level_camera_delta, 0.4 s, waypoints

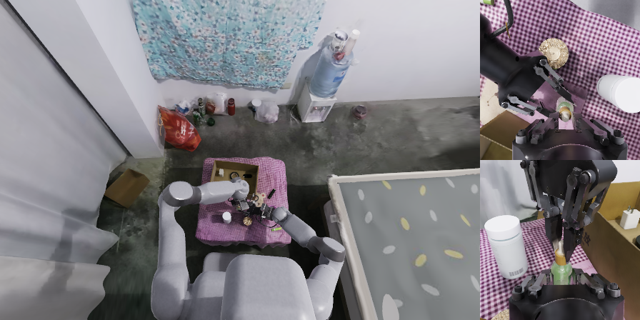R 18 1410 390, -82 50 29, 33 0 94, 30. L 23 1369 389, 0 100 -1, -92 0 -38, 19. Camera 1446, 2 89 46, 100 -2 0

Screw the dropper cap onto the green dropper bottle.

R500500500500500500495 L499504499500587500481
